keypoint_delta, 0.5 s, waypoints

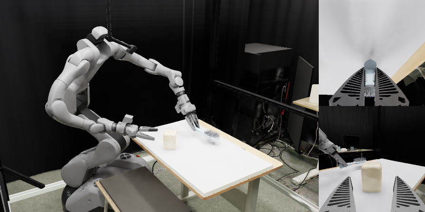R -29 794 1662, 98 12 -14, -14 0 -99, 119. L 247 824 1819, 40 80 -45, 76 -1 65, 28. Camera 880, 0 34 94, 100 0 0

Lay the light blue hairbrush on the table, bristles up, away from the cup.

R511522500501498506501499497 L501524500477501481520500517
